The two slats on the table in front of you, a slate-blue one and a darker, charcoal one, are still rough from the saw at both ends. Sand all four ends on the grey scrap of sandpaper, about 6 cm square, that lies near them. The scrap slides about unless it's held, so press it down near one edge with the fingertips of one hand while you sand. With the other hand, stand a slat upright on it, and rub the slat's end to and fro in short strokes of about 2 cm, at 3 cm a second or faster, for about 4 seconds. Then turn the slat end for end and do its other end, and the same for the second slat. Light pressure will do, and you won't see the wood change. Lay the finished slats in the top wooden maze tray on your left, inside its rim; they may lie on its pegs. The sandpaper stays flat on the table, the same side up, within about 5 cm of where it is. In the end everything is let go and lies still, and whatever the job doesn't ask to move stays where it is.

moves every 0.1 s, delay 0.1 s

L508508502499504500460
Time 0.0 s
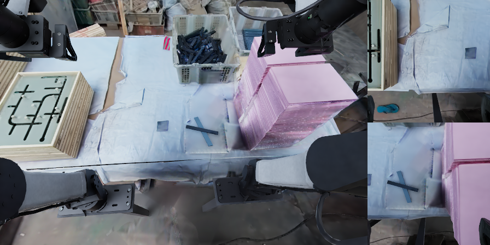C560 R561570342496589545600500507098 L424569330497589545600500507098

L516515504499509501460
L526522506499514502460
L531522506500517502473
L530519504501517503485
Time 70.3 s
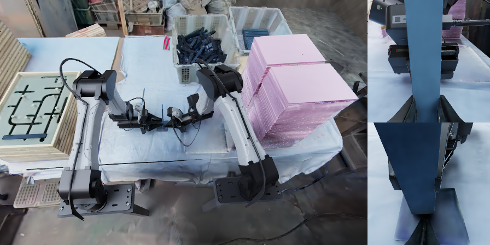C560 R481690353411545490490503599000 L480678352600501506506498400021

R507518505502503494500 L498515513500500508490
R507518505502503494500 L498514518501500508490
R507518505501503494500 L498512509503500508490
R507518505501503494500 L498510498504500508490
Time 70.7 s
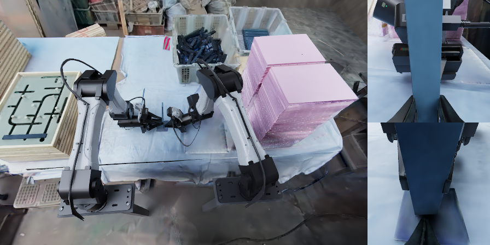C560 R481690353411545490490503599000 L480678354600501506506494400021

R507518505502503494500 L499511489503500508490
R507518505502503494500 L499511483503500508490
R507518505501503494500 L499514491500500508490
R507518505501503494500 L498517503499500508490
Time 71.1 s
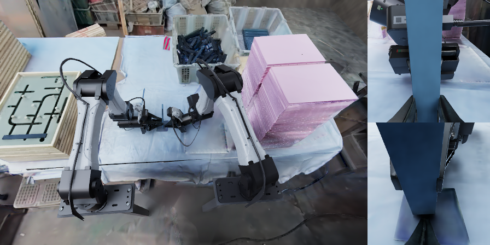C560 R481690353411545490490503599000 L480678352600501506506498400021

R507518505502503494500 L498515513499500509490
R507518505502503494500 L497514519501500508490
R507518505501503494500 L497512509503500508490
R507518505501503494500 L498510498505500508490
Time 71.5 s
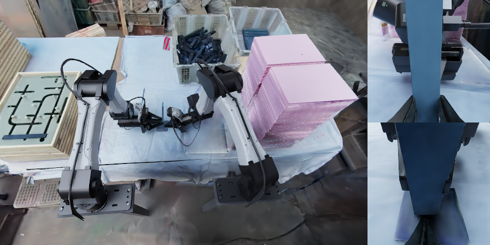C560 R481690353411545490490503599000 L480678354600502505506493400021

R507518505501503494500 L498511488505500508490
R507518505502503494500 L499512482504500508490
R507518505502503494500 L498514491500500508490
R507518505501503494500 L498517503498500508490
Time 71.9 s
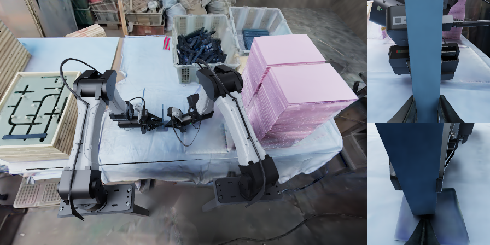C560 R481690353411545490490503599000 L480678353600501506506499400021

R507518505501503494500 L497516512499500509490
R507518505501503494500 L497515518501500508490
R507518505502503494500 L497512509503500508490
R507518505502503494500 L498510499505500509490
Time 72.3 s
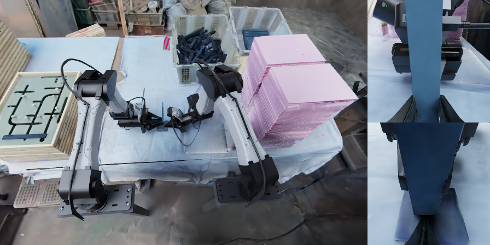C560 R481690353411545490490503599000 L480678354600501505506493400021

R507518505501503494500 L498511489504500509490
R507518505501503494500 L499512483503500509490
R507518505501503494500 L498515492500500509490
R507518505501503494500 L498517503498500508490
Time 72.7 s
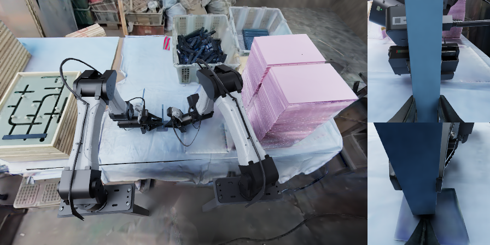C560 R481690353411545490490503599000 L480678353600501506506499400021

R507518505502503494500 L497516512499500508490
R507518505502503494500 L497515518500500508490
R507518505501503494500 L497512509503500508490
R507518505501503494500 L498510498505500509490
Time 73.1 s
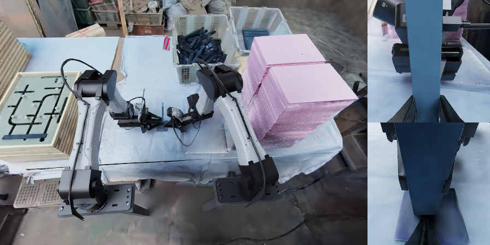C560 R481690353411545490490503599000 L480678354600501505505493400021

R507518505501503494500 L498511489505500508490
R507518505501503494500 L499512483503500509490
R507518505501503494500 L498515492500500509490
R507518505501503494500 L498517503498500508490
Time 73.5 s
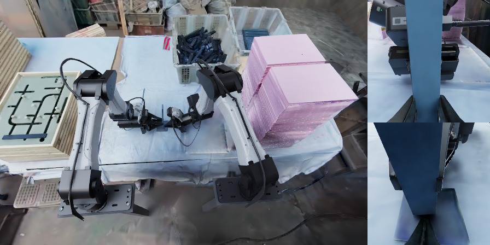C560 R481690353411545490490503599000 L480678352600501506506499400021

R507518505502503494500 L497516513498500509490
R507518505501503494500 L497515518500500508490
R507518505501503494500 L497512509503500508490
R507518505501503494500 L498510498505500509490
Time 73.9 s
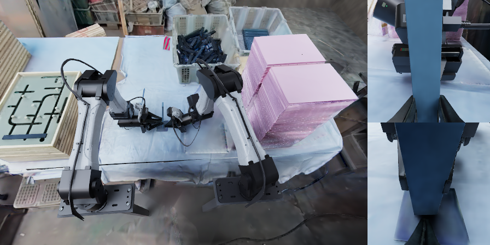C560 R481690353411545490490503599000 L480678354600501505505493400021

R507518505501503494500 L498511489505500508490
R507518505501503494500 L499512483502500509490
R507518505501503494500 L497495493500500509490
R507518505501503494500 L496478505498500509490
